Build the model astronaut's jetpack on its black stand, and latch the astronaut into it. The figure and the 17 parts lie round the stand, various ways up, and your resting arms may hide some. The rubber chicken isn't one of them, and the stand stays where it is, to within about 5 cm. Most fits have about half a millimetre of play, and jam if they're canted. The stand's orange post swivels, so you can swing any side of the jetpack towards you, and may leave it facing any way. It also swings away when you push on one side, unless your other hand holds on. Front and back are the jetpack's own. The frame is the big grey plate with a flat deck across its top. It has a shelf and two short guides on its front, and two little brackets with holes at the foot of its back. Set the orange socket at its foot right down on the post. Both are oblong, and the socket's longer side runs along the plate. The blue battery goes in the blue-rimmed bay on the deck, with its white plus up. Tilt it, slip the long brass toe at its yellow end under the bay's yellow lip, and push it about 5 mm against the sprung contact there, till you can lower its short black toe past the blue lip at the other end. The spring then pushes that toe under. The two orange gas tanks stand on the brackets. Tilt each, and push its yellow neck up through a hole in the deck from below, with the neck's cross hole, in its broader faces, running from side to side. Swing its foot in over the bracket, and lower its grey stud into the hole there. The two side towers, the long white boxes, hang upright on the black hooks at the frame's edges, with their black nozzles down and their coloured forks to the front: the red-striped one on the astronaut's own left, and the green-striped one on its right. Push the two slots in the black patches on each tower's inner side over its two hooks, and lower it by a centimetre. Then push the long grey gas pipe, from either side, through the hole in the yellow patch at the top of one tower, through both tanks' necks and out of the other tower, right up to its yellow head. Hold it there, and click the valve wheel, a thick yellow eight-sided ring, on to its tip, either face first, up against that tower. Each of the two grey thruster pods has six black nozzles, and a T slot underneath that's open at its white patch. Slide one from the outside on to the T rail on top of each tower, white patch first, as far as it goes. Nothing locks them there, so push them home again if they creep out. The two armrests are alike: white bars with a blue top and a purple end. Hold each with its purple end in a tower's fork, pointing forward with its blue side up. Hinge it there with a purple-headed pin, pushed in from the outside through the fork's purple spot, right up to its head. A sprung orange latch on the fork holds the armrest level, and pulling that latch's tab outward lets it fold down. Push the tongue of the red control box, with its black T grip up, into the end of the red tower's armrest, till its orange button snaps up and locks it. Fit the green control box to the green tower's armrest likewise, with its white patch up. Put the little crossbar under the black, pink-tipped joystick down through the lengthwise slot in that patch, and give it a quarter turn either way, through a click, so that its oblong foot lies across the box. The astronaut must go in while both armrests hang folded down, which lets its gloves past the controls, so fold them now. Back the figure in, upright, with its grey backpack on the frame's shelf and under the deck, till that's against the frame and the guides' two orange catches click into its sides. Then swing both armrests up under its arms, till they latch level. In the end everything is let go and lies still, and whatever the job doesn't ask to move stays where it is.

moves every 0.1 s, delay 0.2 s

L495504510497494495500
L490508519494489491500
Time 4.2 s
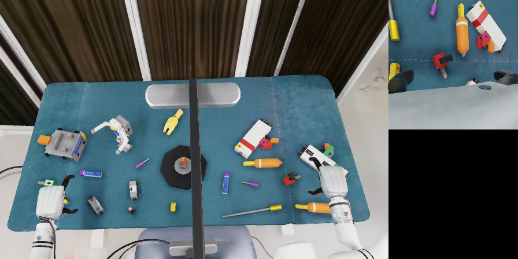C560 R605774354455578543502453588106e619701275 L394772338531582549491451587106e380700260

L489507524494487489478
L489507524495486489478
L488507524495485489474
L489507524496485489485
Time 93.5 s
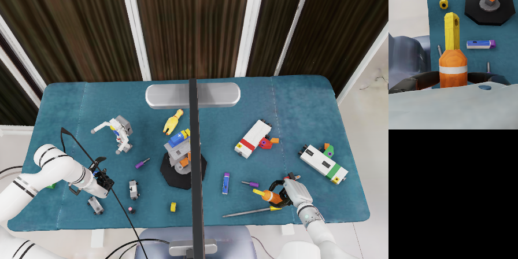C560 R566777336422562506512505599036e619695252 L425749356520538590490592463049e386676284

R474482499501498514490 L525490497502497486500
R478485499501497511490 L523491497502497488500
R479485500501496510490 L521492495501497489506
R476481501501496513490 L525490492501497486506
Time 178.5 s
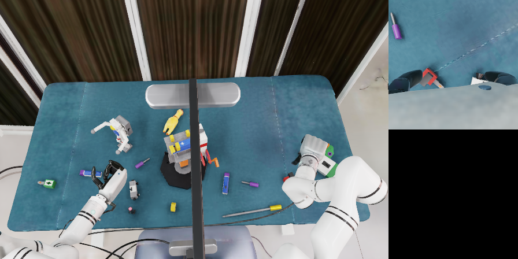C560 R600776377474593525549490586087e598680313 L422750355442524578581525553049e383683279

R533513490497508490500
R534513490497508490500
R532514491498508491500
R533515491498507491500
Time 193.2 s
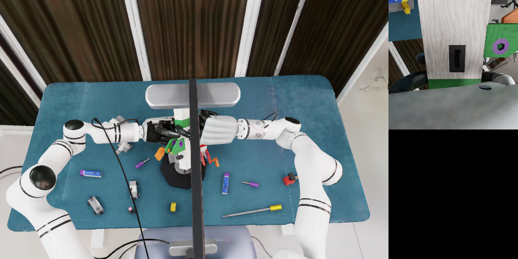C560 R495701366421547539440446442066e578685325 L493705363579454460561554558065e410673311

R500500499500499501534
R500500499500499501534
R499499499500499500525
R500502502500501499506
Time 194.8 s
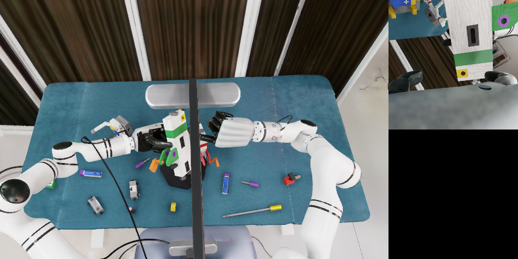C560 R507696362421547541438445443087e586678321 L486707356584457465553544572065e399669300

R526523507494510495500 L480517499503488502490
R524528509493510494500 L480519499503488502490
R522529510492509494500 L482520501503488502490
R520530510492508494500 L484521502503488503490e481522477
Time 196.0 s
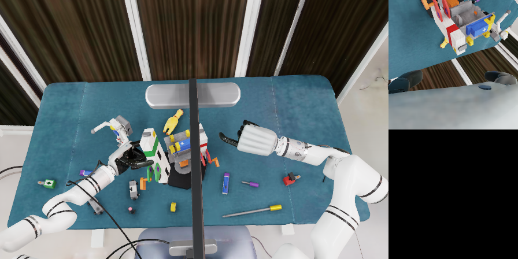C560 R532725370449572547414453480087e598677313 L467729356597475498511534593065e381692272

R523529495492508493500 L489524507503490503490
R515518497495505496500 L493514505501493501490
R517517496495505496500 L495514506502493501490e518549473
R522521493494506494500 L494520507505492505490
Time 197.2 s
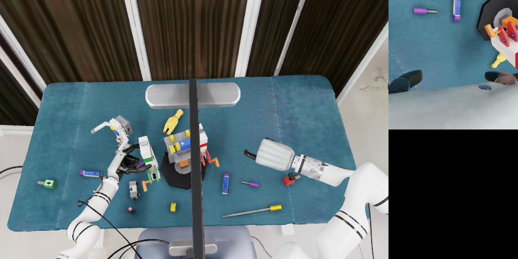C560 R556749364477591536405472511087e603674306 L459754364597495524477516596065e403738249

L506520512505495504490
L506517509504496503490
L504512506503497502490
L507507504502498501490
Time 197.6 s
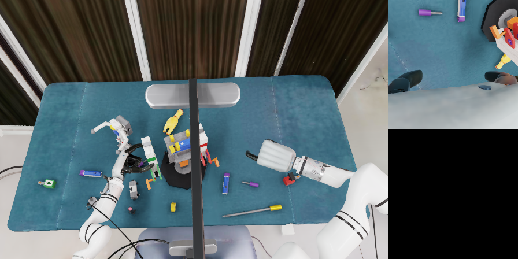C560 R557750364478591536405473512087e604674306 L460761368595500530470508595065e412745249

L509504504502499501490
L508503504503499501490
L507503504503499501490
L508502503502500501490
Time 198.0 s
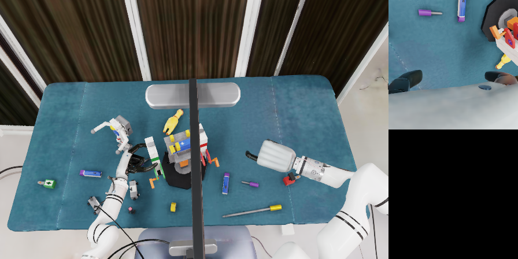C560 R557750363478591536405473512087e604674306 L462764370594501533467504594065e418748250

L510502503502500501490
L509502503
L506501502
L503500500
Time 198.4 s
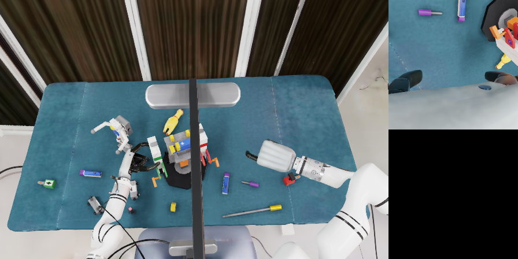C560 R557750363478591536405473512087e604674306 L464765372594502534466501594065e421749251

L502499500
L503499500
L503499500
L503499500
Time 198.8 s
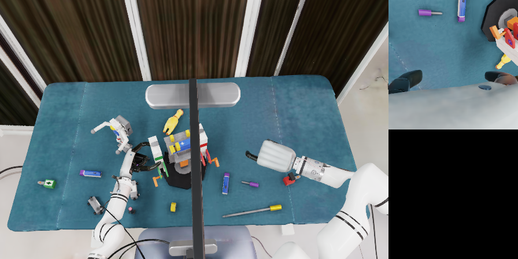C560 R557750363478591536405473512087e604674306 L464765372594502534466501594065e421750251

L502500499
hold
hold
hold
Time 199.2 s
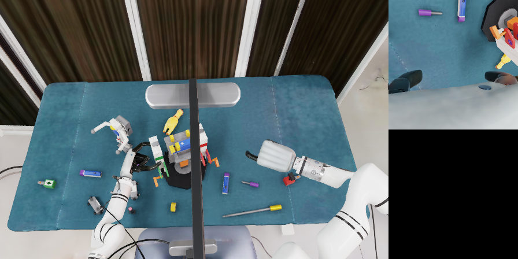C560 R557750363478591536405473512087e604674306 L465765372594502534466501594065e421750251

hold
L501500501
L503501502500499501490
L505501502
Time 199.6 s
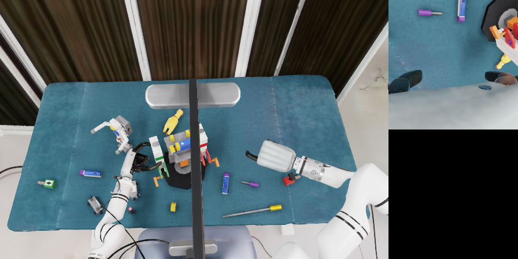C560 R557750363478591536405473512087e604674306 L465765372594501534466501594065e421750251

L506501502499499500490
L506500502
L506499502
L507499502
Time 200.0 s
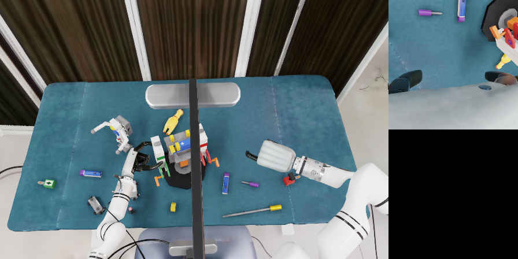C560 R557750363478591536405473512087e604674306 L466766373594503534466499594065e421750253

L507499502
L508499502
L510498501e485495511
L511499500e482493513
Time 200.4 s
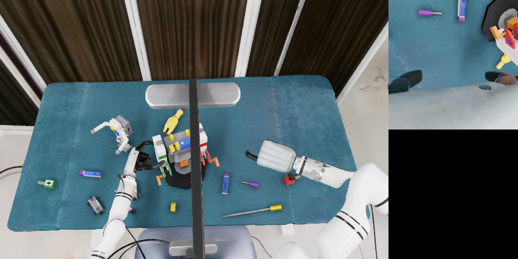C560 R557750363478591536405473512087e604674306 L467766374593504536464499593065e421750254

L513499498
L511499498
L506500499e487494510
L505500498e483491512
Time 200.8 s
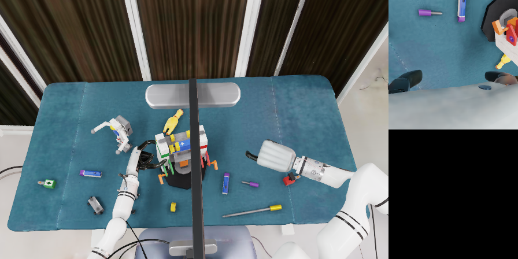C560 R557750363478591536405473512087e604674306 L469766375593502536464501593065e416748257

L504500498
L505500498
L504500498
L504500498
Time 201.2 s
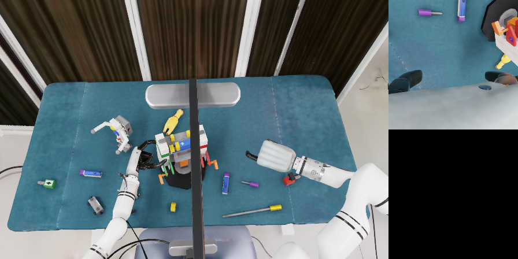C560 R557750363478591536405473512087e604674306 L469766375593502536464501593065e413746260

L504500499
L504500499
L503500499
L503500499
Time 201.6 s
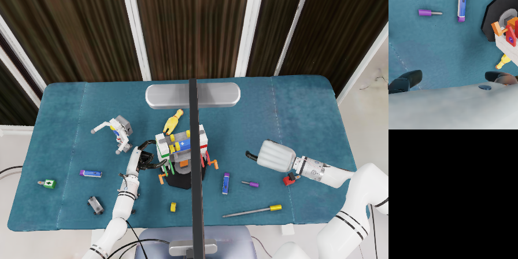C560 R557750363478591536405473512087e604674306 L469766375593502536464501593065e412746260

L503500499
L503500499
L503500499
L503500499
L503500499
L503500499
L503500499
L503499501500504498490
L503498502501508496490
L502500504502506499490
L504501504502503503490e492493515
L504502501e494495511
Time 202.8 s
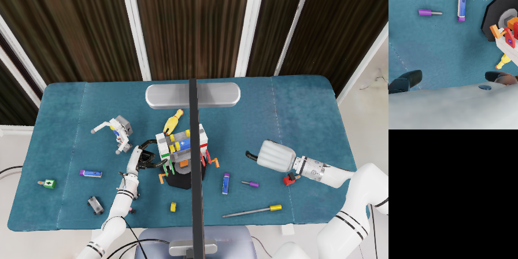C560 R557750363478591536405473512087e604674306 L470765375595497530470502595065e410745262

L504503499
L504502497
L504502495
L504500496e495496504
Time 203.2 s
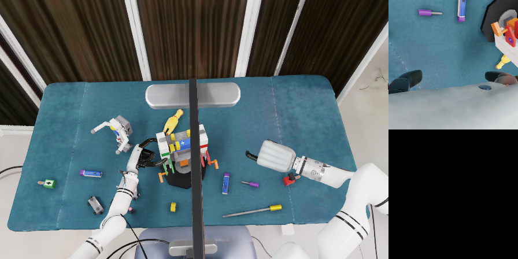C560 R557750363478591536405473512087e604674306 L470765376595498530470501596065e407743266

L503499498e493494507
L501500500
L499502500
hold
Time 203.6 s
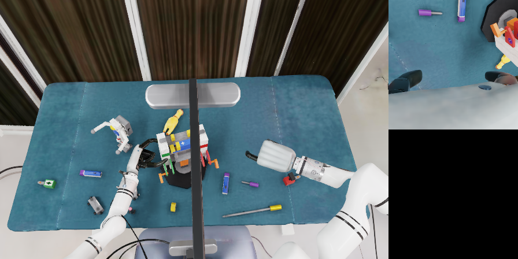C560 R557750363478591536405473512087e604674306 L470765376596499529471500596065e406741267

hold
hold
hold
L501501500
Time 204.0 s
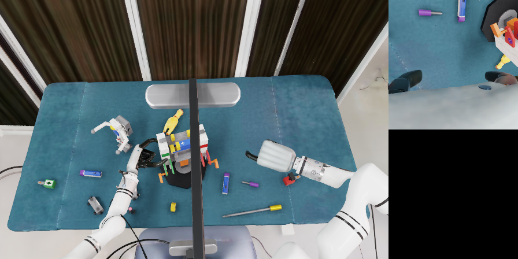C560 R557750363478591536405473512087e604674306 L470765376596499529471500596065e405741267

L502501501500499500490
L502503501
L502505500
L501507499
L501509498e497496508
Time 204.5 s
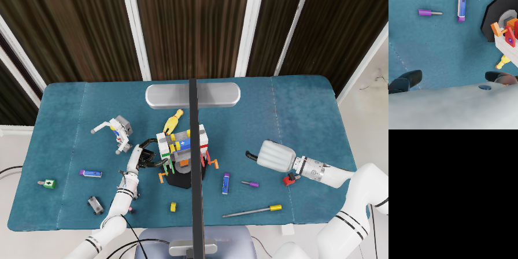C560 R557750363478591536405473512087e604674306 L470766376595498530470500595065e406741268

L501510499e496495510
L500512500
L500505500
L500500499
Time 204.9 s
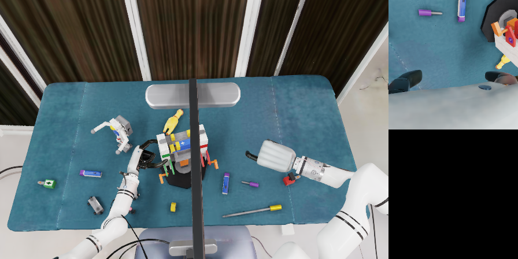C560 R557750363479591536405473512087e604674306 L470768376595498530470500595065e405740270

hold
hold
hold
hold
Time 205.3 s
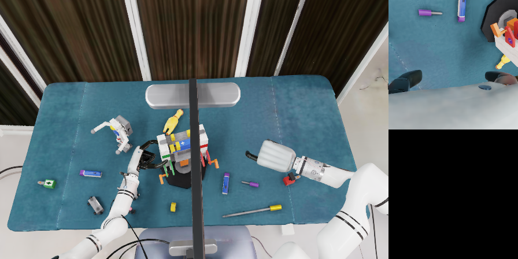C560 R557750363479591536405473512087e604674306 L470769376596499529471500596065e405739271

L499500504501505500490
L498500507501510500490
L499500506502508503490
L499500506502508504490
L499499507501510502490
L500499507502509503490
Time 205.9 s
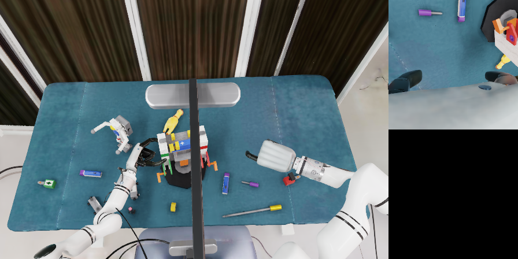C560 R557750363479591536405473512087e604674306 L470769377598497520480501598065e402734278

L500499507502509503490
L500499507502510501490
L501499506502509502490
L501499504502505502490
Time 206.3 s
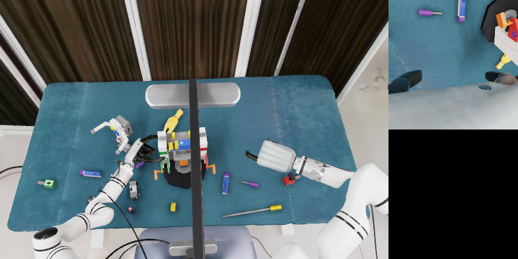C560 R557750363479591536405473512088e604674306 L469769380600497507493501600065e401728288

L501499501502502502490
hold
hold
hold
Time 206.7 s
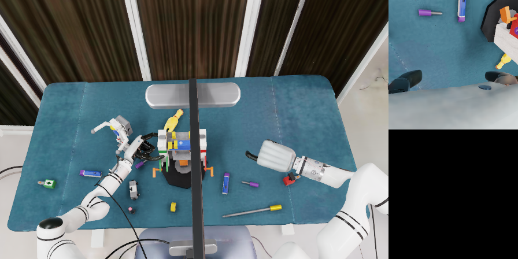C560 R557750363479591536405473512088e604674306 L469769381600498501499500600065e402725293

R506509495494505503500 L501499500501500500533
R512519489487510505500 L501499500501500500533
R517525486485513505490 L500489500501500500525
R518524487485513505490 L497478502500499499506
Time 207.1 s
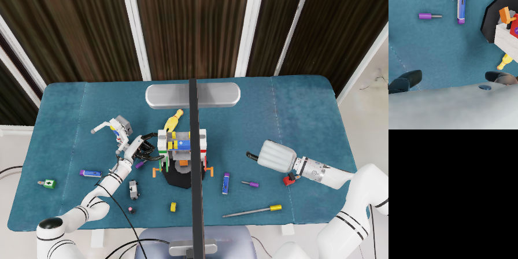C560 R558752362478592531406471518088e604674305 L470769381600499501499500600074e402725293

R519523486485513506486 L495471504
R519523486486513505491 L495471503
R519523486487514505488 L487471497504497504500
R518521487488514505492 L478470492509494508500
